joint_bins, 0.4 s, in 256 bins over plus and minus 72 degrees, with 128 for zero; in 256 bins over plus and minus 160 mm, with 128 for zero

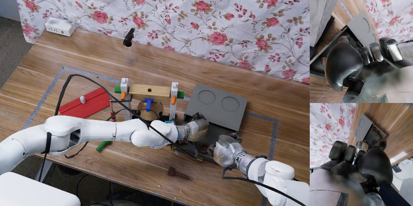R joints -101 -78 55 -114 -86 55 -25, 457 -346 262, 55 -16 -82, -30 -95 -1, 78, tips -7 -127 242, -9 -223 241, 9 -149 145, 31 -152 138, 49 -153 126. L joints -5 -1 94 -57 95 -8 -20, 646 -181 64, 76 31 -57, 38 -92 0, 26, tips -33 153 225, -31 188 223, -17 159 128, 3 162 122, 21 171 111. Camera -113 -283 1311, 53 19 -83, 33 -94 0

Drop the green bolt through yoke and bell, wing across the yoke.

128 128 128 128 128 128 128 214 128 128 128 128 128 128 128 128 128 128 128 128 128 128 128 128 128 128 128 128 128 128 75 128 128 128 128 128 128 128 128 128 128 128 128 128 128 128
